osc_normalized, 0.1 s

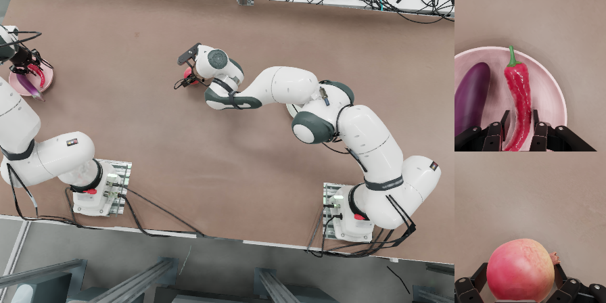R 505 198 24, 29 41 -87, 75 -65 -5, 88. L 464 916 32, 2 2 -100, 78 -62 1, 35. Camera -141 -15 1136, 26 2 -96, 9 -100 1

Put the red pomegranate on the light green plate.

[0.000, -0.003, 0.001, 0.000, 0.000, 0.000, -0.04, -0.001, -0.001, 0.032, 0.000, 0.000, 0.000, 0.22]
